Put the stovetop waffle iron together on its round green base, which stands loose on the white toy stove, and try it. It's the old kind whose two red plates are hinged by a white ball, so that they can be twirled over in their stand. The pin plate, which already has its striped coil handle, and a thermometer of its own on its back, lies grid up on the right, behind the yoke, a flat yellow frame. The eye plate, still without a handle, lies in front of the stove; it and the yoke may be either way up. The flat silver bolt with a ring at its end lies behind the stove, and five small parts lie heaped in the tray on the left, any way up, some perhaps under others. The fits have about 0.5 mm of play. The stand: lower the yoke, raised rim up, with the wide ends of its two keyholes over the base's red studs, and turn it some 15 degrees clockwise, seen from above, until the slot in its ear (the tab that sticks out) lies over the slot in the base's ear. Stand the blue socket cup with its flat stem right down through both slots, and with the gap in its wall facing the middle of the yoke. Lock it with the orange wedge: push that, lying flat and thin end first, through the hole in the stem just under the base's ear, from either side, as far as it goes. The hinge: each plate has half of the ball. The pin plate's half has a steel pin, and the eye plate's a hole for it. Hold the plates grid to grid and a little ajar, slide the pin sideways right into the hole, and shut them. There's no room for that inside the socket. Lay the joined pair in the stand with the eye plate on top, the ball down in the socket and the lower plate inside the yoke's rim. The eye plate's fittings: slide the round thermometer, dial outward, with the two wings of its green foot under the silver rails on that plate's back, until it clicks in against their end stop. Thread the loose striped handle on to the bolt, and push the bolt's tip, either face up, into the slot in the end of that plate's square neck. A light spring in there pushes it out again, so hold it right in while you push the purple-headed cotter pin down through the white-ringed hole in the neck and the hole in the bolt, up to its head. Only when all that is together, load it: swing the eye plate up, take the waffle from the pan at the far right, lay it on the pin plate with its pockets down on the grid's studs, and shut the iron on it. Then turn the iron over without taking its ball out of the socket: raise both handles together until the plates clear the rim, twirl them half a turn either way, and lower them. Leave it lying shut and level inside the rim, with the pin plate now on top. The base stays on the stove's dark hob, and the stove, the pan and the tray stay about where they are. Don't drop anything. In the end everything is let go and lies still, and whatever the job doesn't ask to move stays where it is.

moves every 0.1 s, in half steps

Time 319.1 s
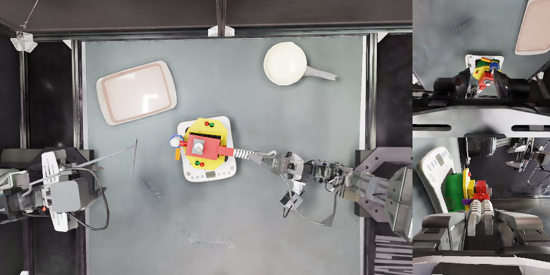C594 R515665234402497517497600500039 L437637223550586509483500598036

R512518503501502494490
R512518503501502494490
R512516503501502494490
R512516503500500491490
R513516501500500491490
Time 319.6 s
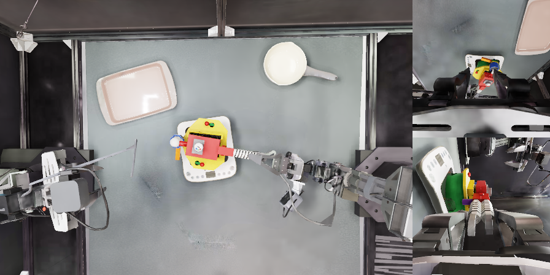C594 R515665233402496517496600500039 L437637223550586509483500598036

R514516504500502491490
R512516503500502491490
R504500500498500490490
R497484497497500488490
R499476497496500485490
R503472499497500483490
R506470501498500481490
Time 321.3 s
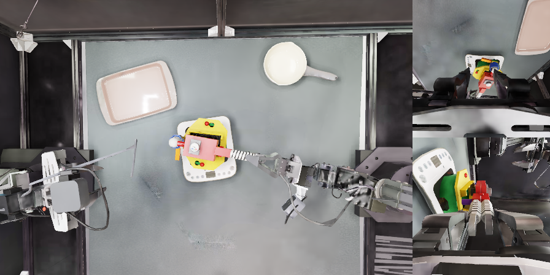C594 R513658233402513517512599497039 L437637223550586509483500598036

hold
hold
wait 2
R505512504500496504490
R508524510501496507490
R509530513500496509490
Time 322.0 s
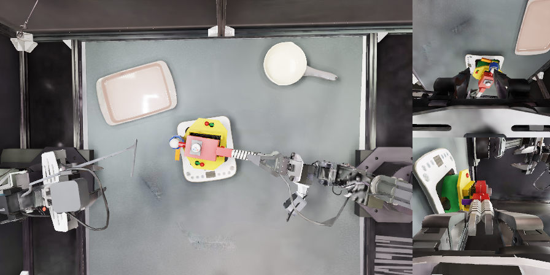C594 R514660234402510515510600499039 L437637223551586509483500598036

R508526510499498506490
R507524508499498506490
R506520507499498506490
R503520508499498506490
R504522506500500504490
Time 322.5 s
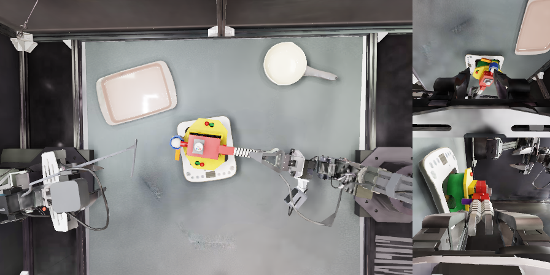C594 R515664235401504513504600499039 L437637223551586509483500598036

R502522505499500506490
R502524505501500507490
R502520505
R502516505
R502514505
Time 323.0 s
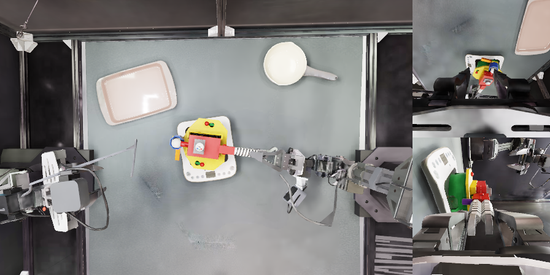C594 R516666235401499512499600500039 L437637223551586509483500598036

R500512504
R502512505
R500510504
R500512504
R501510503
R503510503
R499496502499500493490
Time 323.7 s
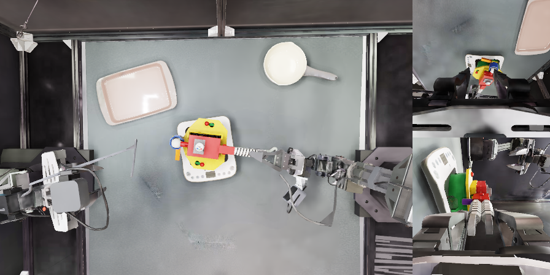C594 R515666235401499512499600500039 L437637223551586509483500598036

R499482497499500488490
R499474497497500483490
R501472498495500482490
R500470496496500485490
R498466495496498485490
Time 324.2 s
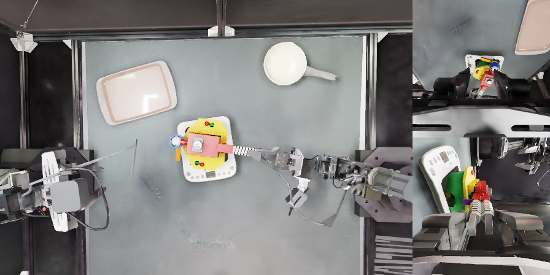C594 R515662236402513513513599499039 L437637223551586509483500598036

R499472493497498492490
R498482495
R496488494
R496490494
R496490494
R496490494
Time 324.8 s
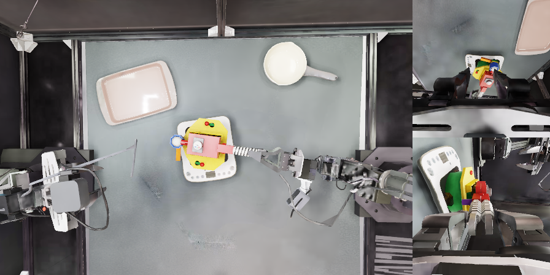C594 R515660236402516513516599499039 L437637223551586509483500598036

R498492495
R497490497
R498492495
R497492497
R497494497
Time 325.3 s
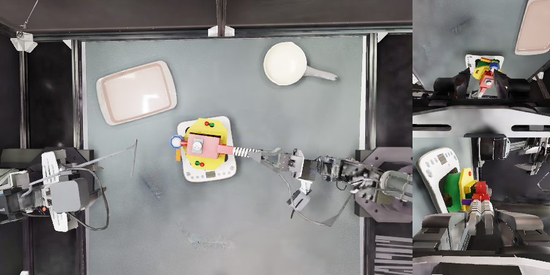C594 R515659235402516512516599498039 L437637223551586509483500598036

hold
hold
hold
hold
R502510505499500506490
R503520508501498512490
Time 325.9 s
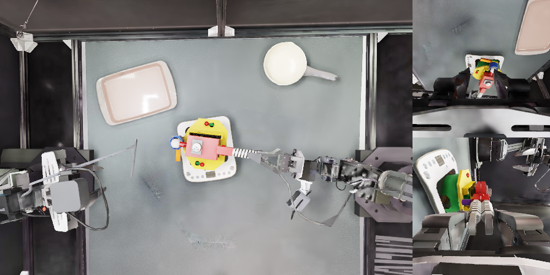C594 R514659234401512511512599498039 L437637223551586509483500598036

R503524508501498507490
R506528511502500505490
R506528511502502505490
R507532510502502505490
R504526511
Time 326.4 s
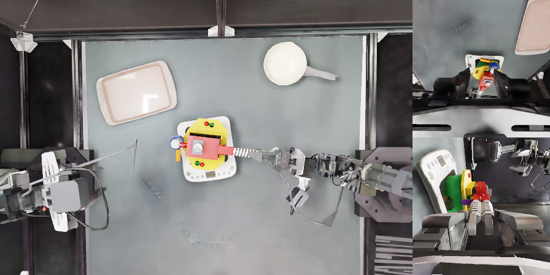C594 R515663235401505510504600499039 L437637223551586509483500598036

R504524511501502503490
R504524511503502503490
R504526511503502503490
R503526508502502505490
R503522508
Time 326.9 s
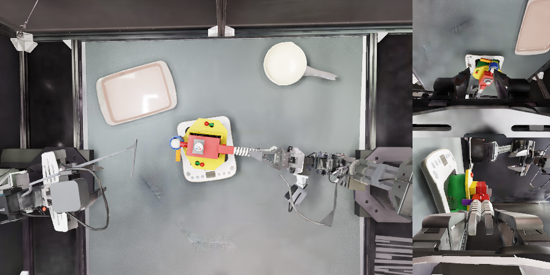C594 R515665235400499510499600499039 L437637223551586509483500598036

R505516509
R505512509
R505512509
R503512508
R503512508
R505512509
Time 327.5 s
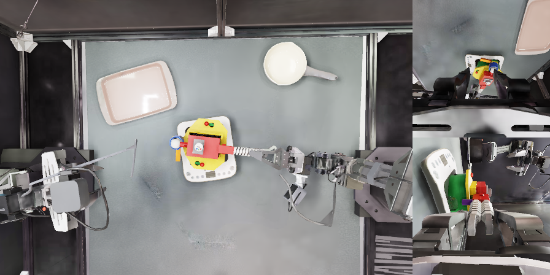C594 R515666235400498510498600500039 L437637223551586509483500598036

R504510506
R504510506
R504510506
R503508503
R503508503
R503508503
R501496503499500493490
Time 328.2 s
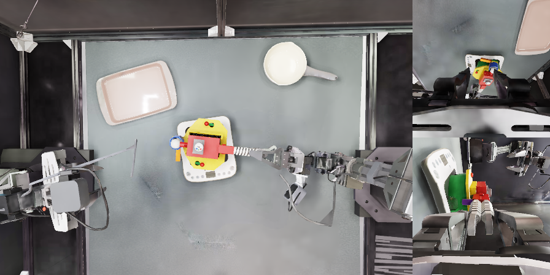C594 R515666235400498509498600500039 L437637223551586509483500598036

R499484502499500488490
R499474502496502485490
R499468497496500485490
R500464496496500485490
R496462494497500488490
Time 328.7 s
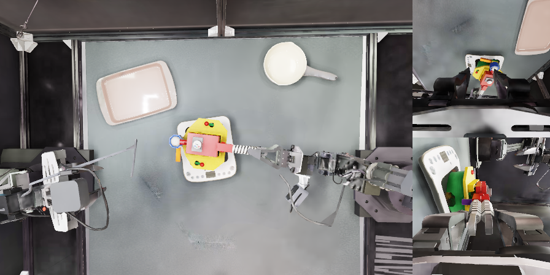C594 R514662236401512510512599499039 L437637223551586509483500598036

R498472495497500492490
R498480495
R498486495
R497488497
R497488497
